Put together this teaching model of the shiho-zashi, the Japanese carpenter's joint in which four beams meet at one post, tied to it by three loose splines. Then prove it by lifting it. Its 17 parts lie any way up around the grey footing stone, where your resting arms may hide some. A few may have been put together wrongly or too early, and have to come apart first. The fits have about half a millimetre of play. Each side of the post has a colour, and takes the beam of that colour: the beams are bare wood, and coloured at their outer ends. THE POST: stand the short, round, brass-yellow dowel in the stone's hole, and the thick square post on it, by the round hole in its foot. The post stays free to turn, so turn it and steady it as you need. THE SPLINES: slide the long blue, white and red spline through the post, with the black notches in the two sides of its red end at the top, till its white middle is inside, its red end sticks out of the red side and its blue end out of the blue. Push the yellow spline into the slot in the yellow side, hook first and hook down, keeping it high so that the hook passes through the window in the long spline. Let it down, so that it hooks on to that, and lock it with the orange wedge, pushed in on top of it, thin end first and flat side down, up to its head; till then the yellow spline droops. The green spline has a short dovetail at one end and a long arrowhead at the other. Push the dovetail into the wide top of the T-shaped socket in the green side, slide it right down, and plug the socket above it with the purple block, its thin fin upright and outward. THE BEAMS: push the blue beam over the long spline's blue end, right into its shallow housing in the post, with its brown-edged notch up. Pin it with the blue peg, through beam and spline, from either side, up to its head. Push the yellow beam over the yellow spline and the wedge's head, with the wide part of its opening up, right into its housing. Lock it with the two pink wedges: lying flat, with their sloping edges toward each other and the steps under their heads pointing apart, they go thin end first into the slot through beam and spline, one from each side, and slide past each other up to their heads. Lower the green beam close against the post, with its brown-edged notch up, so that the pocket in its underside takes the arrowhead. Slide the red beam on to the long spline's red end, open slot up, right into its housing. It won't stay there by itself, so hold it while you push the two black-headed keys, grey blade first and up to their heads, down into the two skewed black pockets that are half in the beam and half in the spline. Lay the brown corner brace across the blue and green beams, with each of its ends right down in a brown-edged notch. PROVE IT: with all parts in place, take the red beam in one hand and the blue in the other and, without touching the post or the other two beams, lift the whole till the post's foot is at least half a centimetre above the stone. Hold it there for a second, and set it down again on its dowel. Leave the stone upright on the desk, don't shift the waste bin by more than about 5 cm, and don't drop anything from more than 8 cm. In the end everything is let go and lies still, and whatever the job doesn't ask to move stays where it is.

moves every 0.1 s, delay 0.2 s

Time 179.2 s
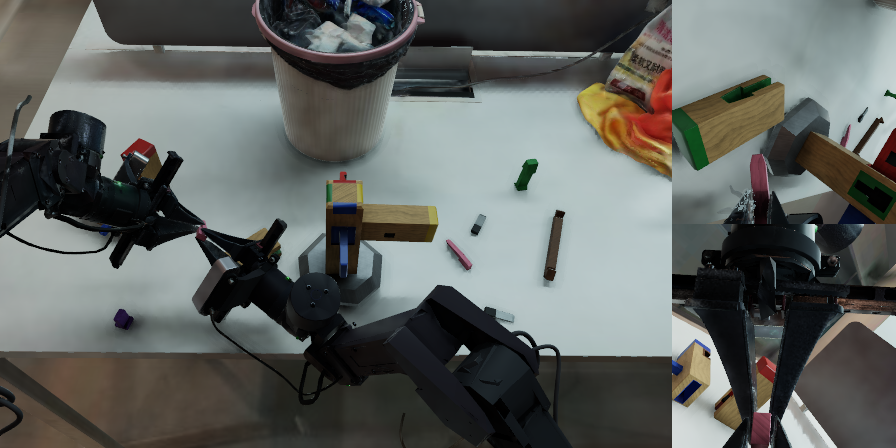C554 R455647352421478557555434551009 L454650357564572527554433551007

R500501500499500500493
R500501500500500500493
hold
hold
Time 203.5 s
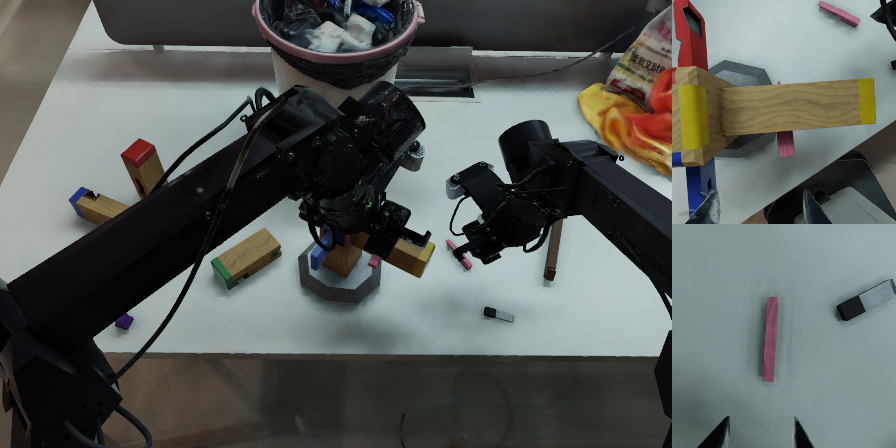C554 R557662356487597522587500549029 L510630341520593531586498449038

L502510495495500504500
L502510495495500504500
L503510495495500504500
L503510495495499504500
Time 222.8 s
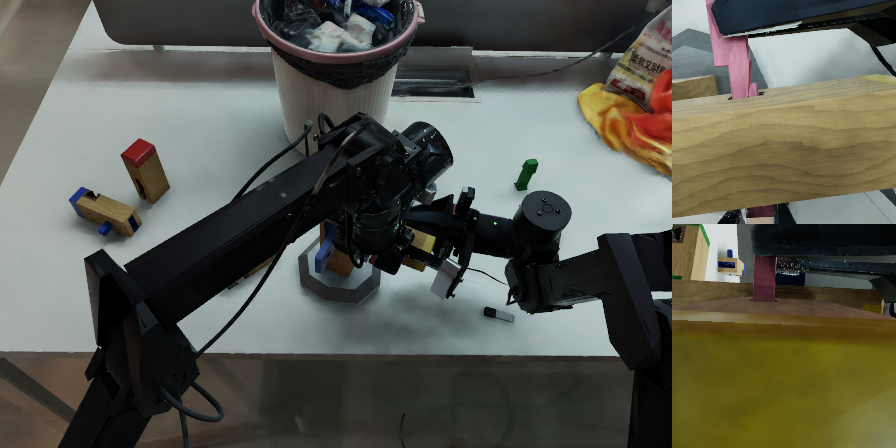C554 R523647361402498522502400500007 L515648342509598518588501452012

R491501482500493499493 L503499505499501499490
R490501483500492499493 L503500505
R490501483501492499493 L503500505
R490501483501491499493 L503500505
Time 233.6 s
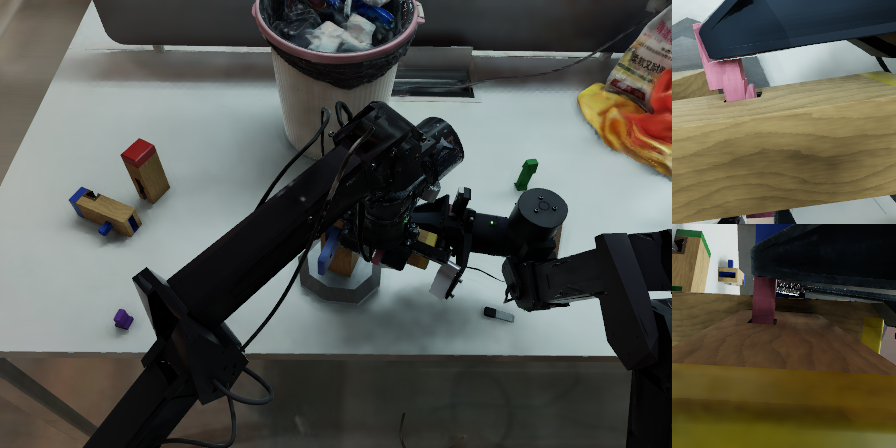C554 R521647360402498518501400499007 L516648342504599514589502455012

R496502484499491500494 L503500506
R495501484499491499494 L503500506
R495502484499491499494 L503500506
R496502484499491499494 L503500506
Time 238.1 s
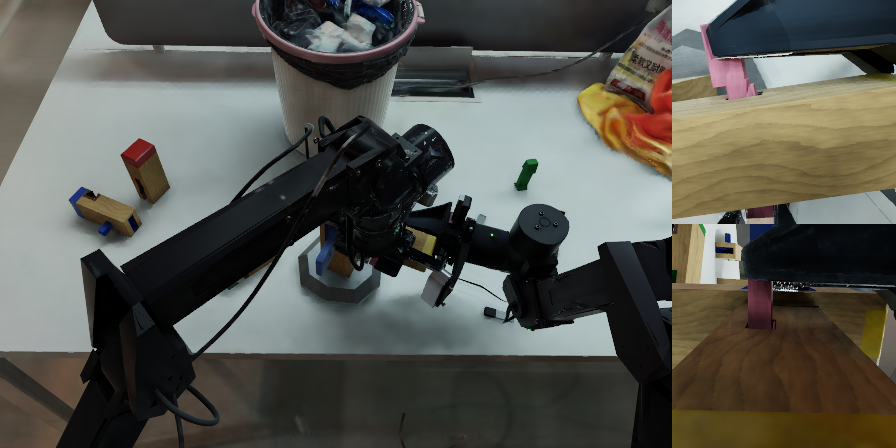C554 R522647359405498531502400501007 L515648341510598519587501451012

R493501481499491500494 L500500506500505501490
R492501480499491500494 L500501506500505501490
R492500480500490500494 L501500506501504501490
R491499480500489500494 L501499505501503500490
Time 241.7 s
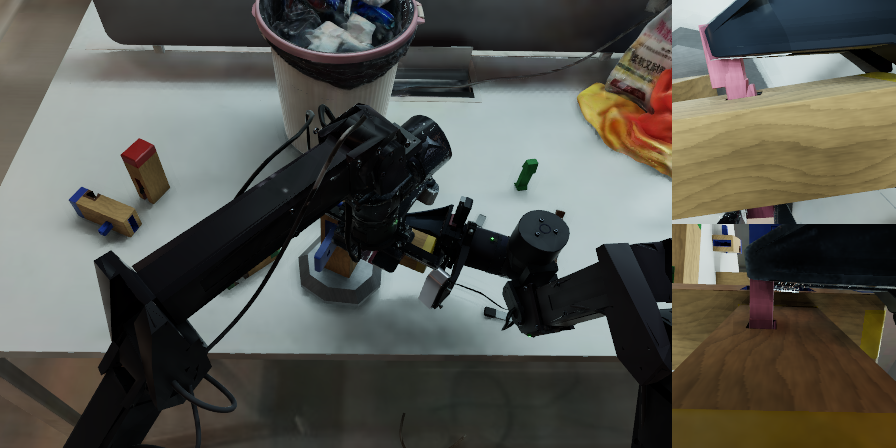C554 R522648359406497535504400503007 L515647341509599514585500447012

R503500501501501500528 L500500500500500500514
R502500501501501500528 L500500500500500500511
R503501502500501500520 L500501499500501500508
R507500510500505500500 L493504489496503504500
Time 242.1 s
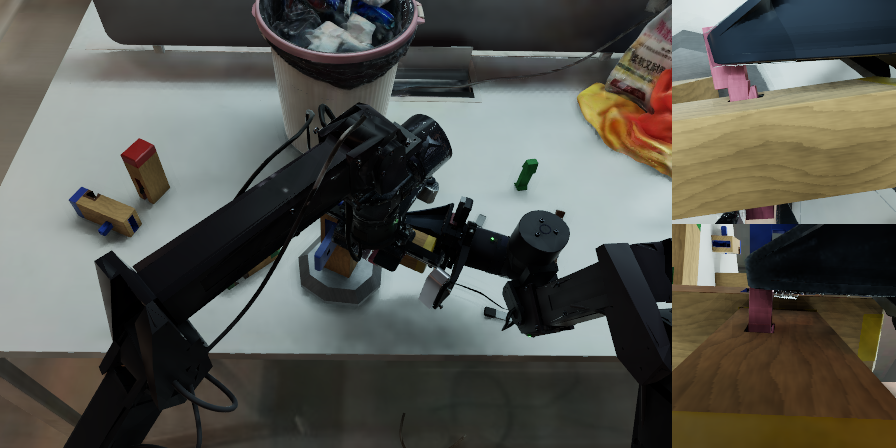C554 R521647358405497532504400503022 L516647343511598517586499449018

R507500510500505500500 L493505489496503505500
R507500510500506500500 L494504489496503504500
R507501510500506500500 L493504490496502504500
R506501509500505500500 L493504492496501504500
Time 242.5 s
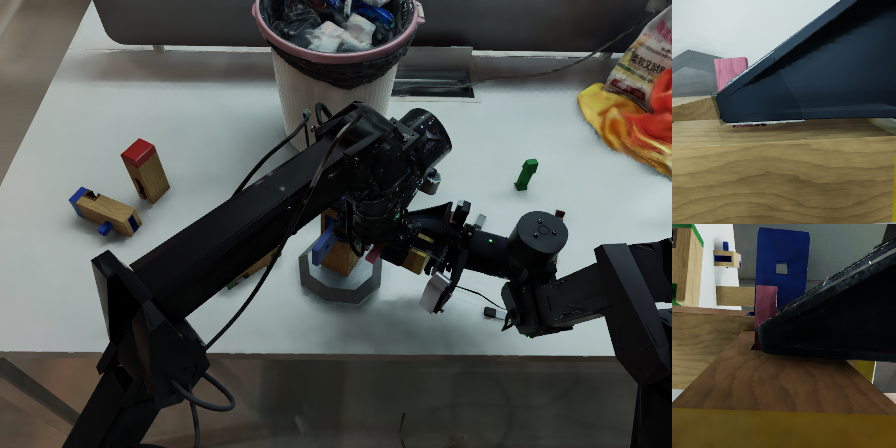C554 R521647357405497530504400503033 L516646344513597518586498449022

R504501506500504500500 L494503494497501503500
R516501499498503500500 L491490498499499502500
R528501493497502500500 L487478501501497501500
R528495492494504500500 L477475507504492502540
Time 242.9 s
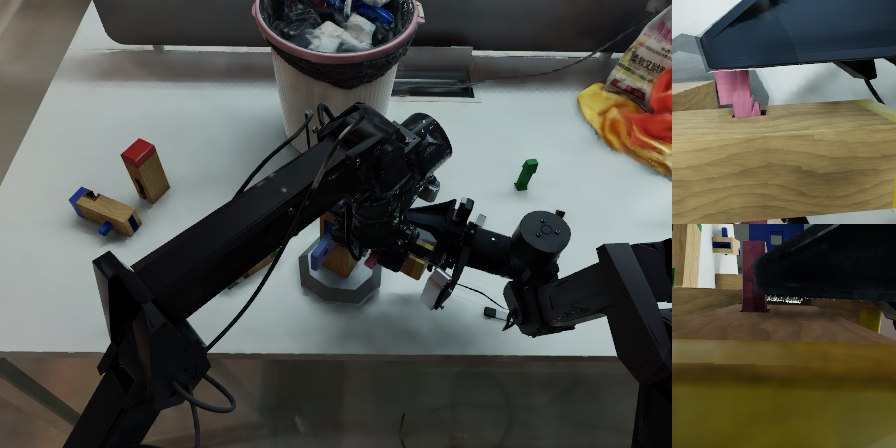C554 R523648358406497534504400503033 L515646342510598515585499448022

R519489493491506500500 L469480512506488502540
R512489494489506500500 L467483514507486502529
R515491496487509500540 L469481518509485501510
R518492495485510501540 L470481520510484502500
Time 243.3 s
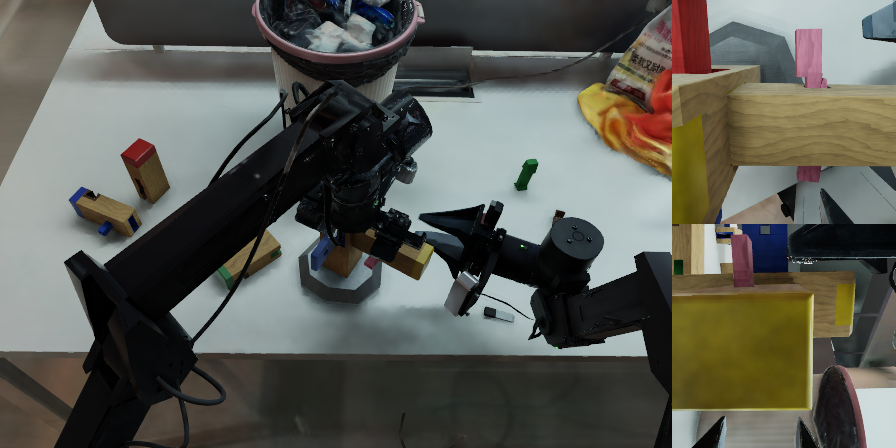C554 R531645355408500540504401510033 L506640345506598519590503456058

R514494496488508501540 L478485515509488501500
R515495494486509501521 L477486517510486502500
R518494491483511501509 L473485521511483503500
R513495494488508501500 L481488517509487502500
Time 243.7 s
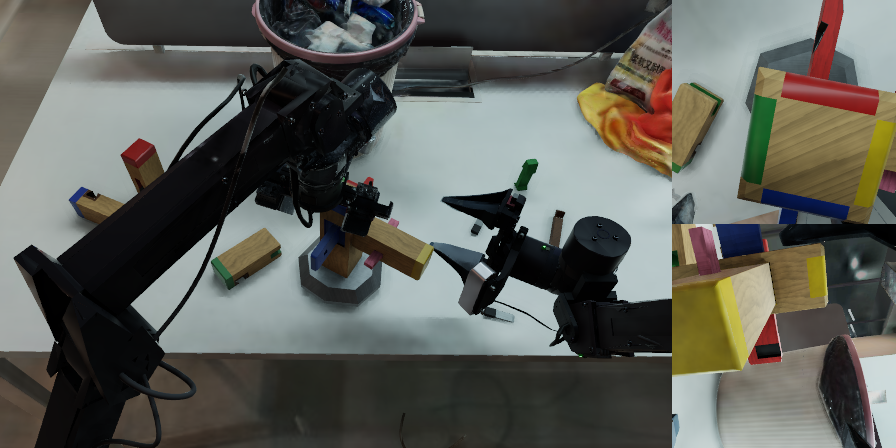C554 R537642353414506550507403524082 L495635351499596528596509472063

R512499493487508501500 L478488518510487502500
R514500490484510501500 L475487520512484503500
R516497488482511502500 L471487524514481504500
R516500488480512503500 L467489526515480504500
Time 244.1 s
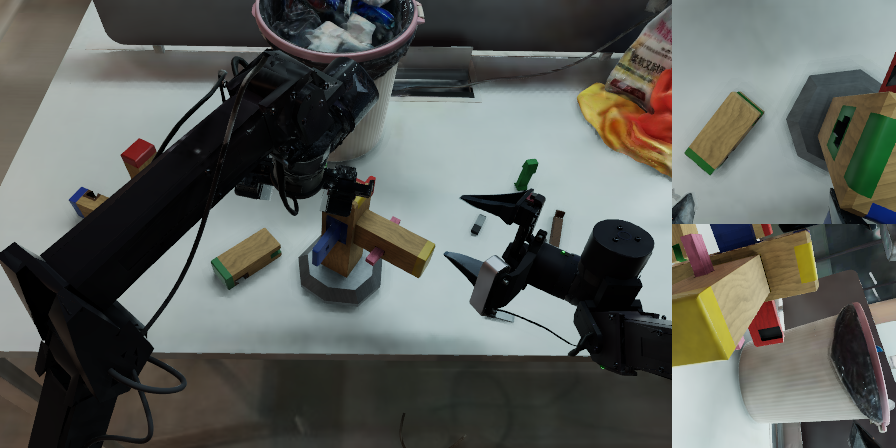C554 R542639350420514558511408538087 L488633357490593536598515489063

R513503487479511503500 L468492524514480503500
R511504488479511503500 L469492524514480503500
R507505489479510504500 L469493524515480503500
R504505490479509504500 L469497523514481504500
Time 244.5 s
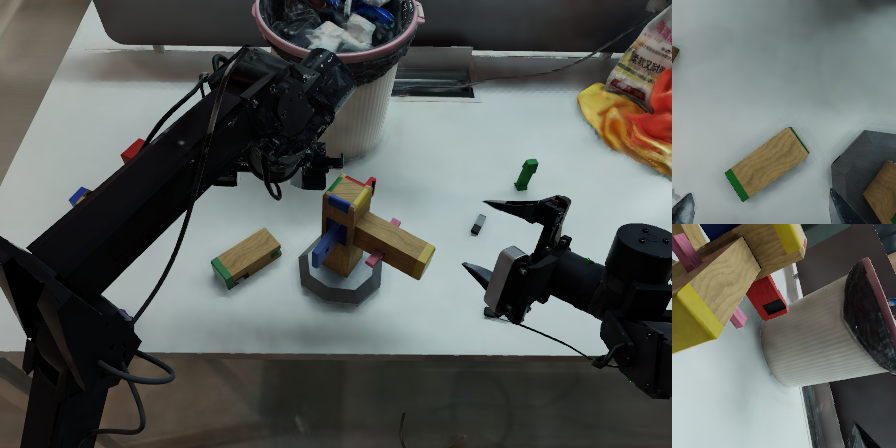C554 R548637346429525565521418554087 L476631365476586545597519515063

R499504493479508504500 L468500523514481504500
R496504494478507504500 L467500523514480504500
R491505496478506504500 L467503523514480504500
R488504497478506504500 L466503521514480504500
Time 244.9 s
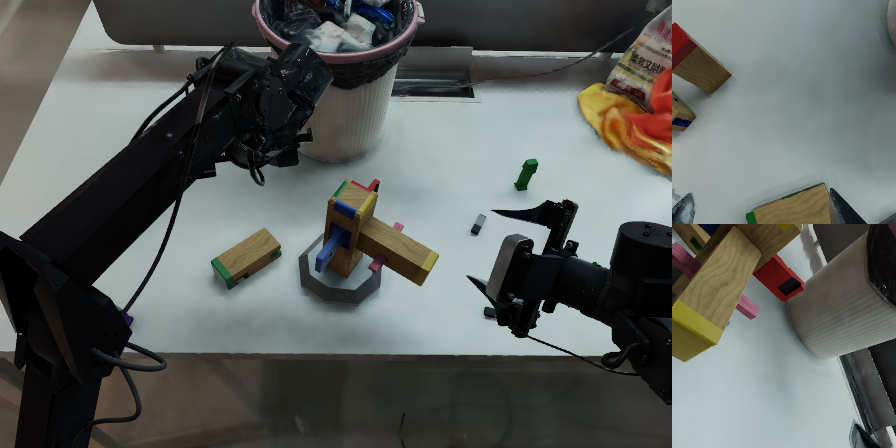C554 R549638342435538565531435569087 L465631374462577550590519539063

R483505500477504504500 L466503520514480504500
R480507501477504504500 L465504519514480505500
R476509502477503503500 L465506518514481505500
R473509503477502503500 L464505517515481505500
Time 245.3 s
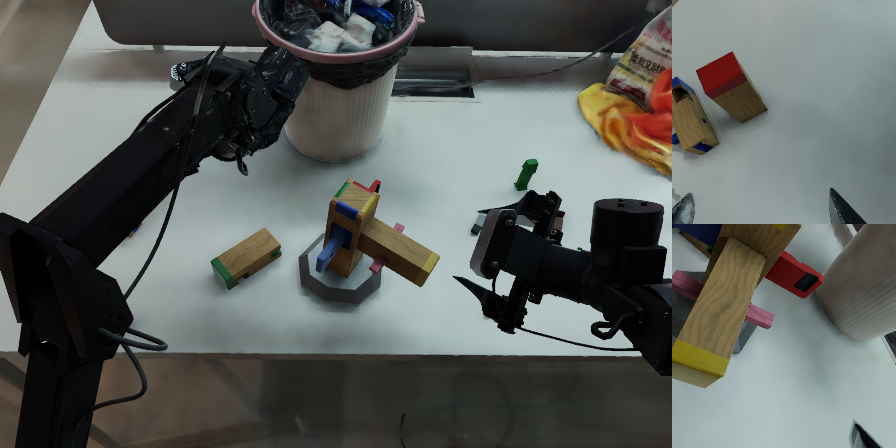C554 R544639342436551557538456581087 L452635381446568549577515562063

R483506502484501502500 L477501511511487504500
R483507501485502501500 L480505509510488504500
R481508502485502501500 L481505509511489504500
R480507501486501501500 L481506508510489503500
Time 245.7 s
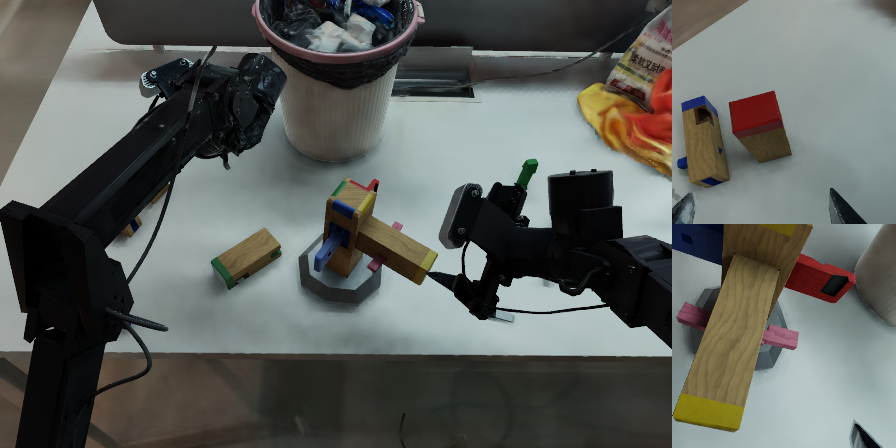C554 R536641344436562546541477588087 L441638386434560545562510578063

R484507500487501501500 L481505506509490503500
R485506500488501501500 L485504505508492503500
R487506500489501500500 L488503505507493503500
R491504499492501500500 L492502504505495503500
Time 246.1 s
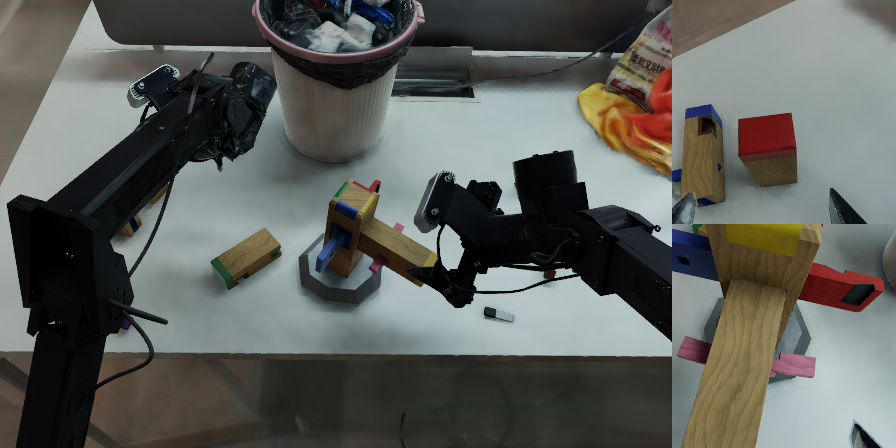C554 R529644345436568536543492590087 L434642389428555542552503585063

R493504500495501501500 L496499502504497503500
R494505501 L498495501503499502500
R493506502 L499494501503499502500
R492505503 L500493501503499502500
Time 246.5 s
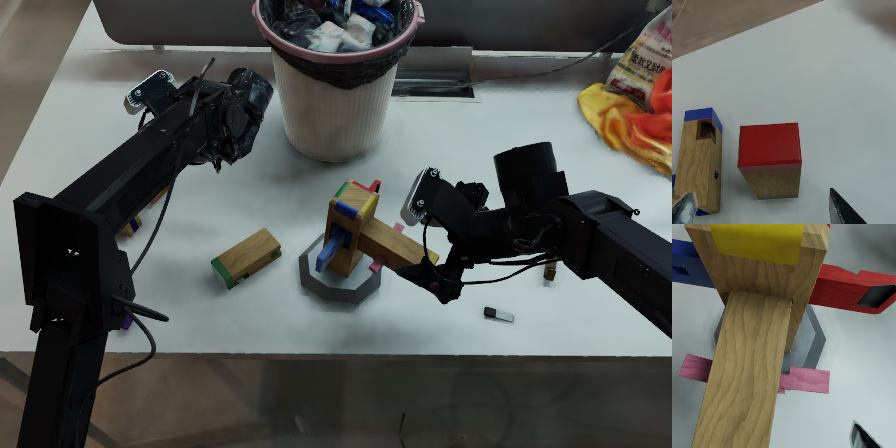C554 R527646346437571531544500590087 L432644390425552541549501587063

R492505503 L500492501503499502500
R493504502 L499492501502499502500
R495502501 L499495501
R497501500 L500498500
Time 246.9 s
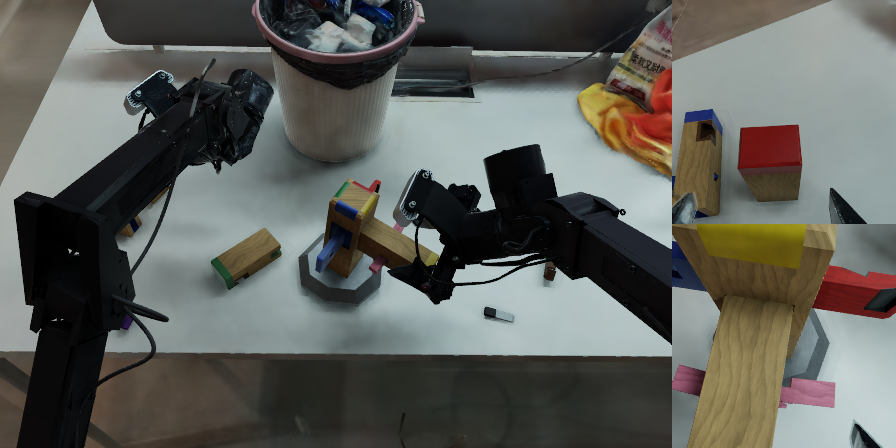C554 R525647347437571531544500590087 L432644390425551541548500588063

R498501500
R498501500
R498501500
hold
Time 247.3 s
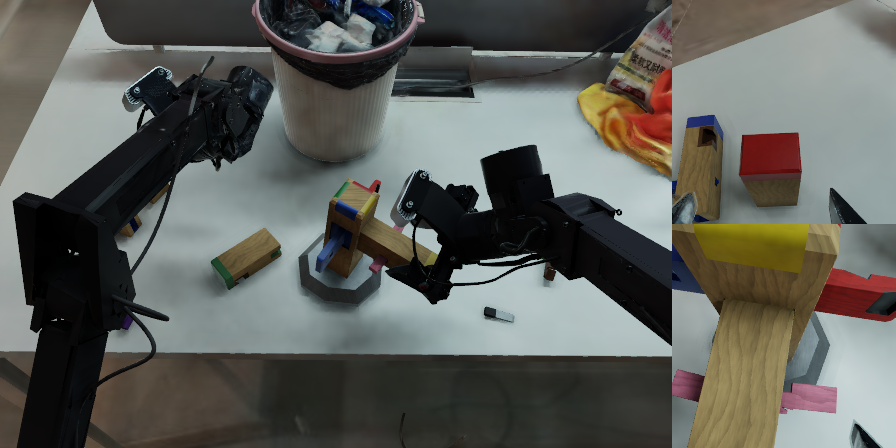C554 R524648347437571531544500590087 L432643390424550541548500588063

hold
hold
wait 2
R504498495501502503473
R508496491502505505473
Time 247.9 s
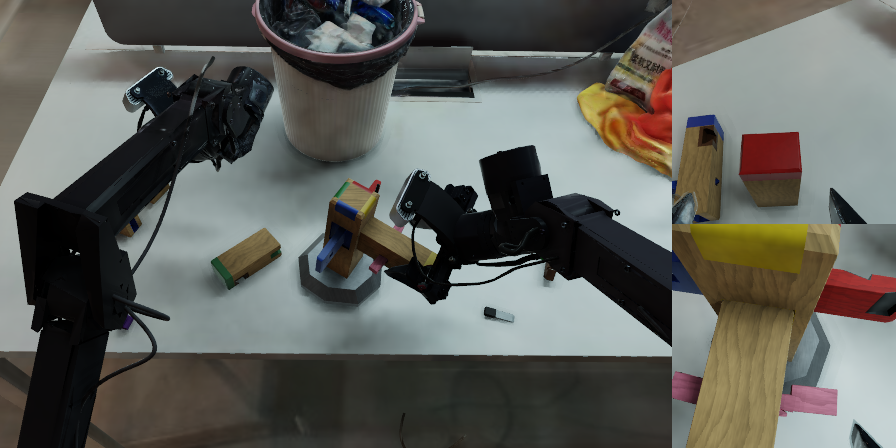C554 R524648347436570531544500590087 L432643390424550541548500588063

R507493494503505504484
R506491497504505504500
R506494496503504504500
R507495496503504504500
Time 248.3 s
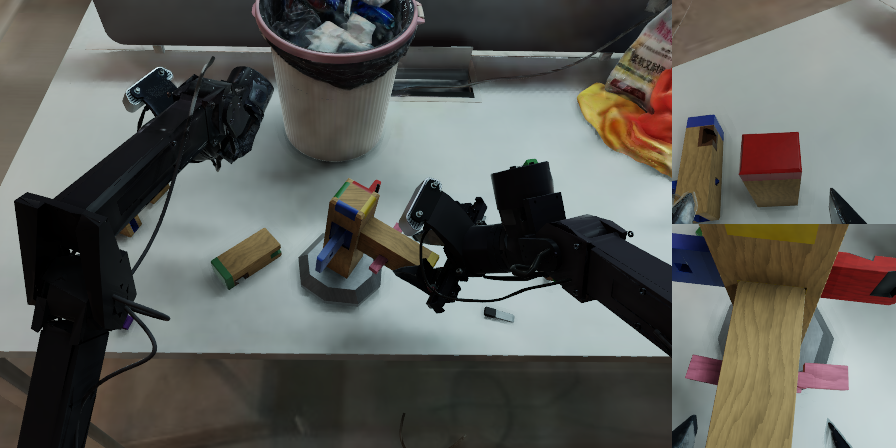C554 R526648344435567535548501588061 L432643390424550541548500588063

R506494497503504504500
R503494498502503503500
R502498500
R501502501
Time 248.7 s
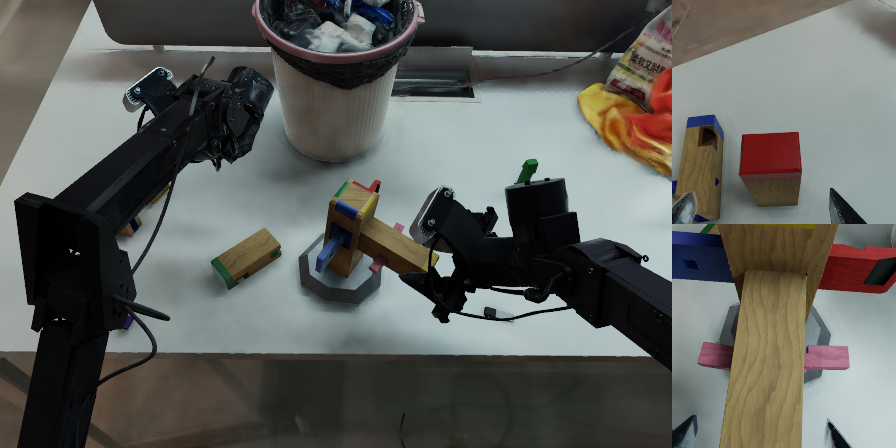C554 R528647341434564540552501585061 L432643390424550541548500588063

R502504501
R501501502501501500486
R501500501501501500486
R501499501501501500492
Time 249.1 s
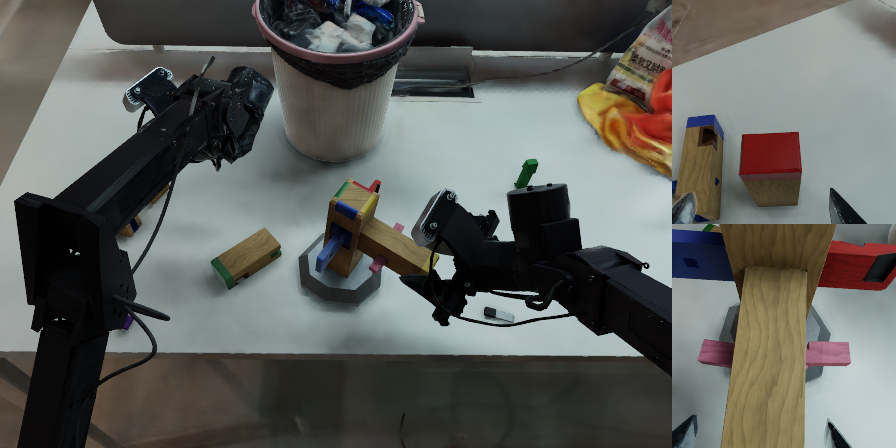C554 R528648341434563541553501585058 L432643390424550541548500588063

hold
R501498502
R501498502
R501498502501500500471
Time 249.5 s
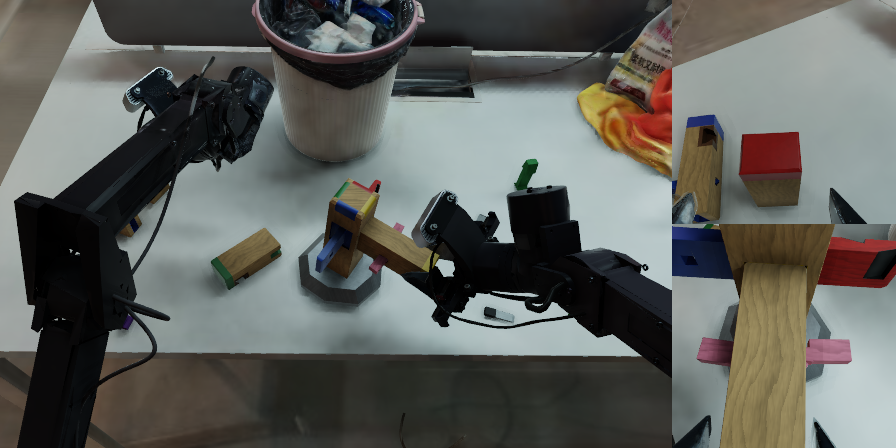C554 R528648341434563541553501585047 L432643390424550541548500588063

R501499501501500500471
R501499501501500500483
R501499501501500500487
R501499501501500500487
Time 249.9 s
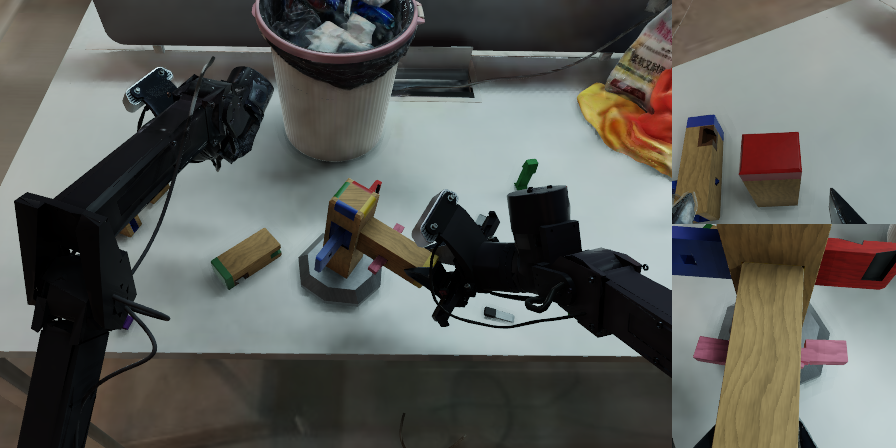C554 R528648341434563541553501585032 L432643390424550541548500588063

R500499501500500500487
hold
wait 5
R498499498500503499490 L504501496501504496463
R495499496499506499490 L509502493501507492463
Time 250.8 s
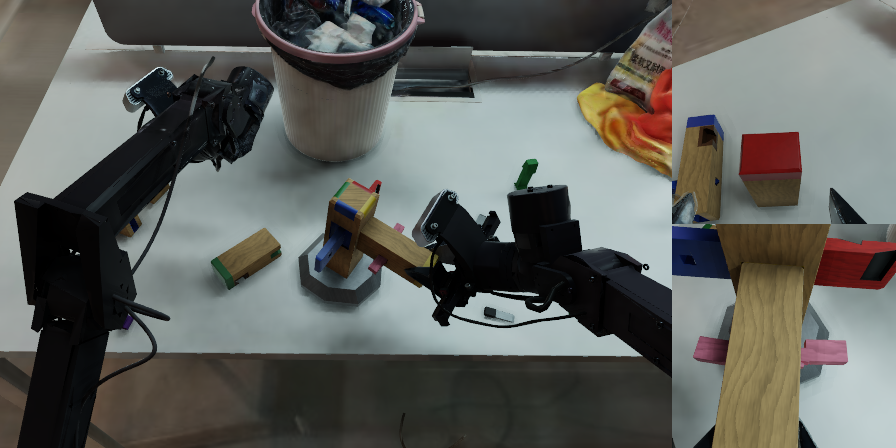C554 R528648341434563541553501585032 L432643390424550541548500588063

R492498493498511498490 L517499492503511486475
R490498491498514498490 L521498491504514482494
R488497490497517498490 L523500490504516481500
R486497490497519498490 L523501490504516481500
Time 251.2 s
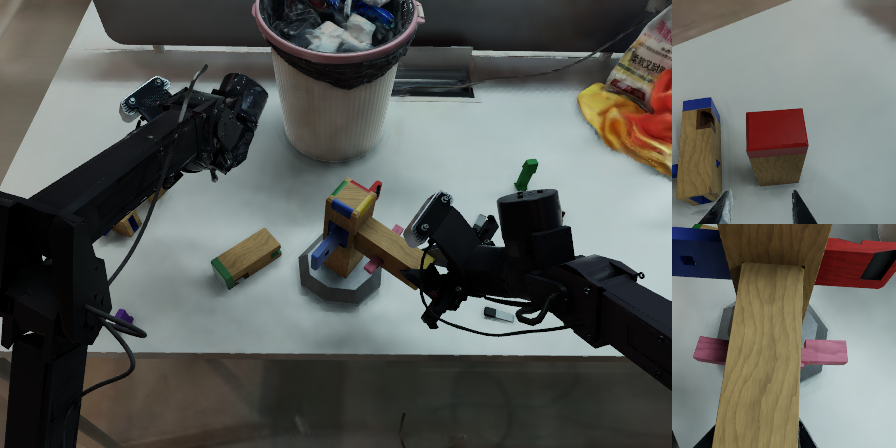C554 R526648340439565546561500580032 L434644386432557547554496584027

R486498490497520498490 L523501490504516482500
R486498491497520499490 L524500490504516482500
R487499491498520500490 L524500490504517482500
R487500491498520501490 L524499490505517482500
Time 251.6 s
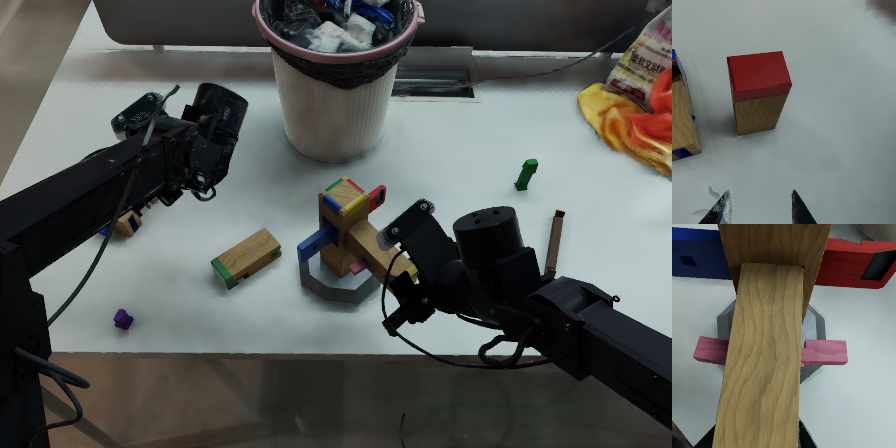C554 R521646336454569556577499564032 L441645380455568558565481573027

R487501492499520501490 L524499490505517481500
R487501494499519501490 L524498490505516481500
R489501495500517501490 L524498489504516482500
R491501496500515501490 L525498489505517482500
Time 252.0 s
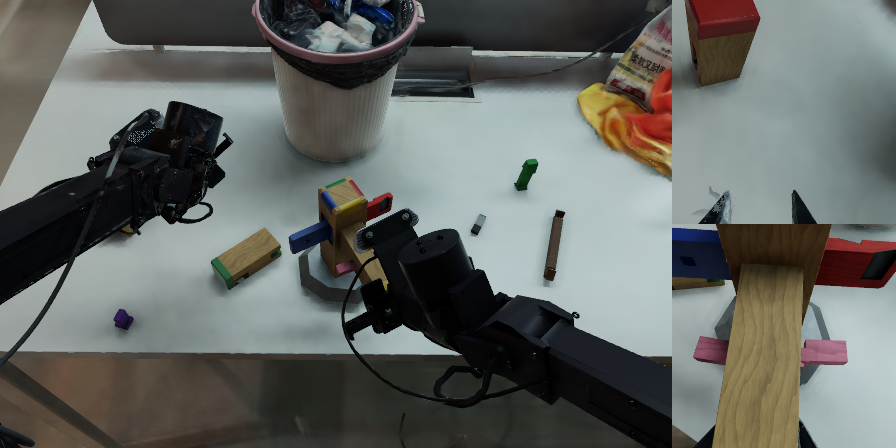C554 R515646333468570565590499545032 L448647374482573565571464560027

R493501497500512501490 L525497489505517482500
R494501498500510500490 L525496489505517482500
R497501499500506500490 L525495488505517482500
R500501500500503500490 L525496487505517481500
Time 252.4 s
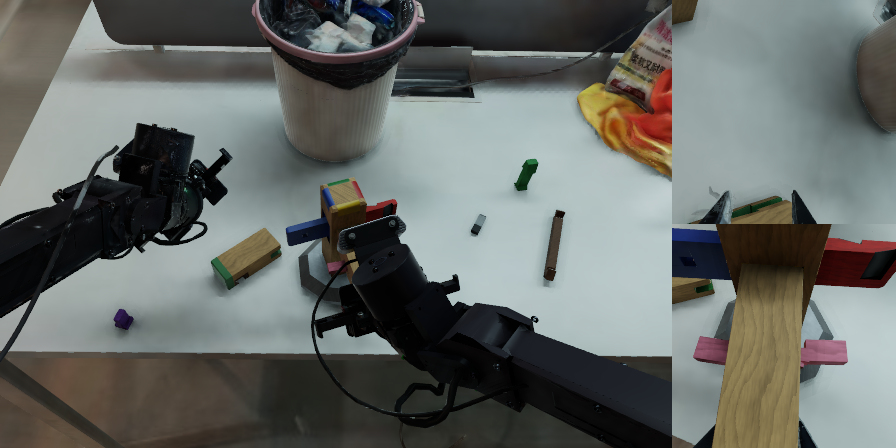C554 R511646332479569569596500530032 L454648368509573568571448547027

L526495487506518481500
L526494487506518481500
L525493487506517482500
L525493486506517482500
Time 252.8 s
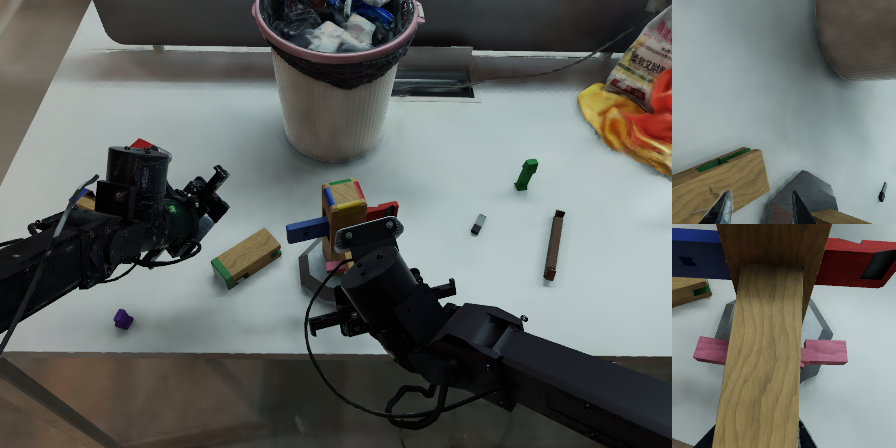C554 R511646331481570569596501526032 L461649362536567565565432534027

L525493485506517481500
L525492484506517481500
L525491484507518481500
L524492484506518481500
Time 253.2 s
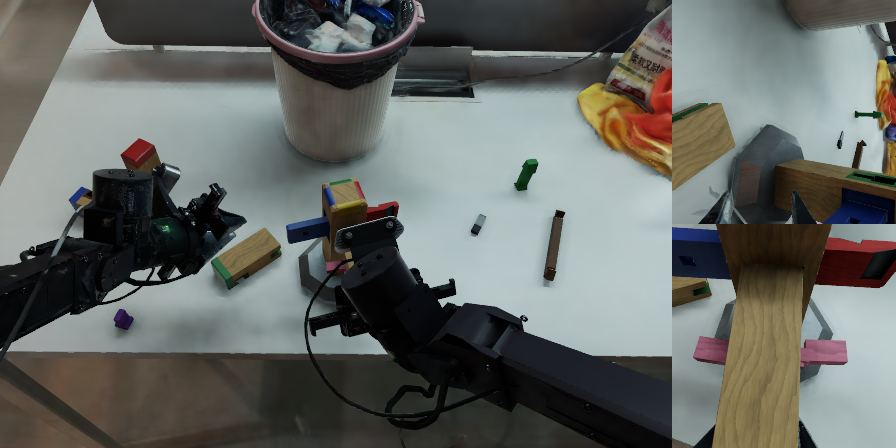C554 R511646331481570569596501526032 L468650356560555558554418522027

L524493483506517481500
L523493482506517481500
L523492482506518481500
L522491481506518481500
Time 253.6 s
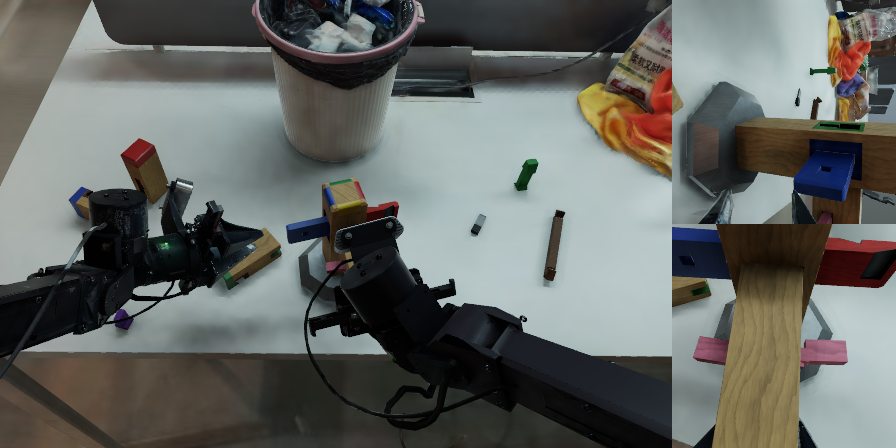C554 R511646331481570569597500526032 L476650350579538548537408511027

L522491480506518481500
L522491479506517481500
L515491484505513487500
L512490485505512490500
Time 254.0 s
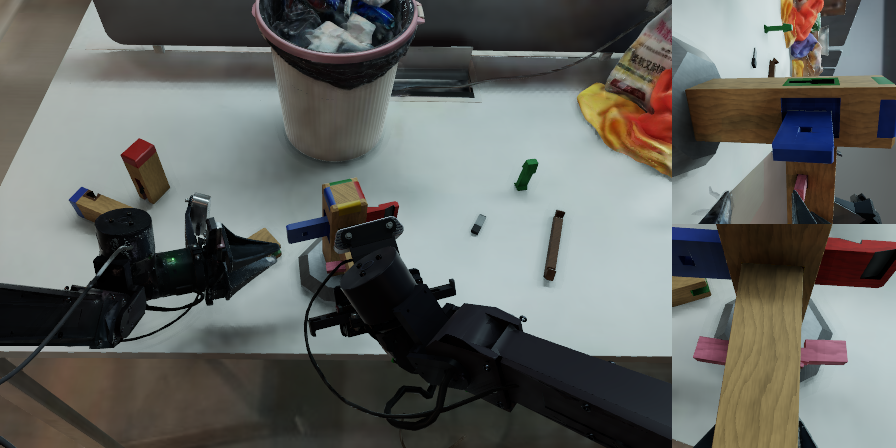C554 R511646331481569569597500526032 L482650345592517534517402504027

L511493485505511491500
L511496484504511491500
L511494487504508494500
L510494491503506497500
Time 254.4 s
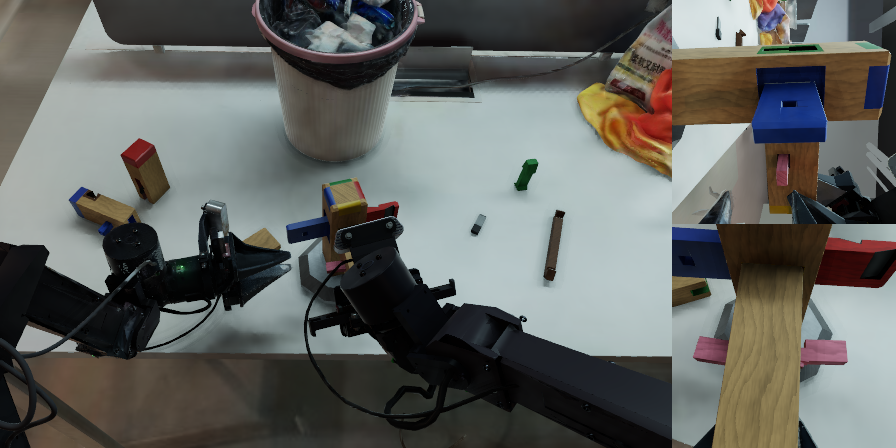C554 R511646331481569569597500526032 L486649342597504525504400501027

L509495494503504498500
L508497496502503498500
L509497496503503499500
L508497496503503499500
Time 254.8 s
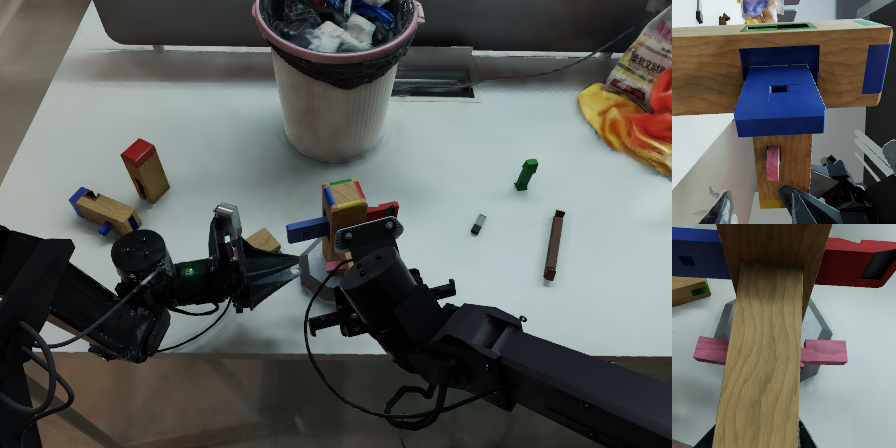C554 R511646331481569569597500526032 L490648340598500520500400500027

L505498496502503499500
L502498496502502499500
L501497496503502500500
L501497495503503500500
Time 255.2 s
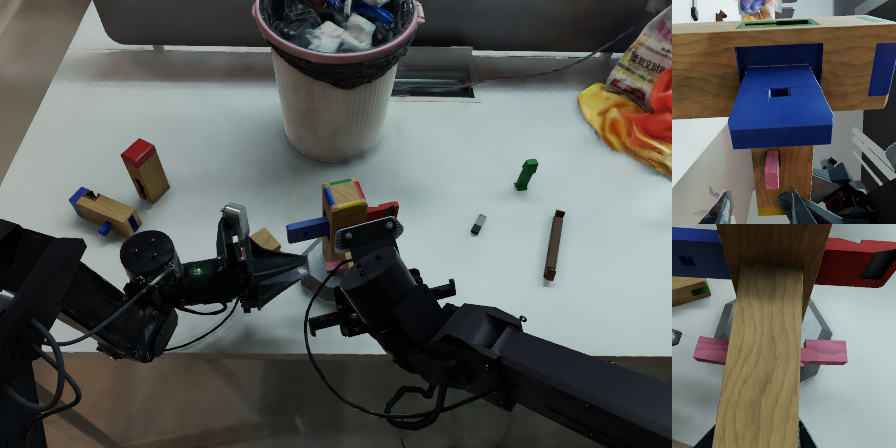C554 R511646331481569569597500526032 L492648340598499520499400500027

L501498495502503500500
L501497495502503500500
L501497495502502500500
L500498497
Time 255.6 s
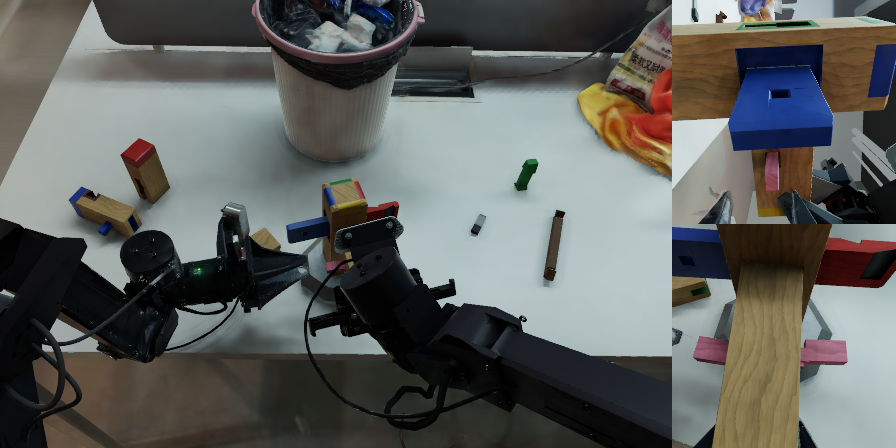C554 R511646331481569569597500526032 L492648340598499520499400500027

L500499498
hold
hold
hold
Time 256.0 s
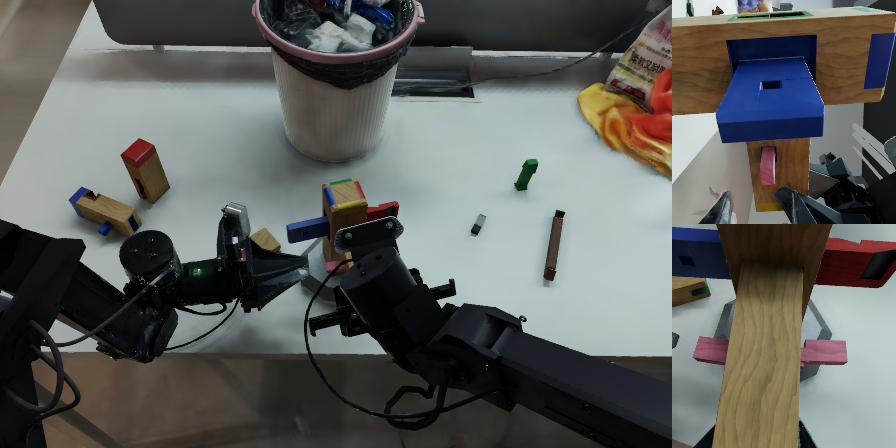C554 R511646331481569569597500526032 L492648339598499518499400498027

L507499500500501499500
L513499501
L515500502499501499500
L512502504
L508502504
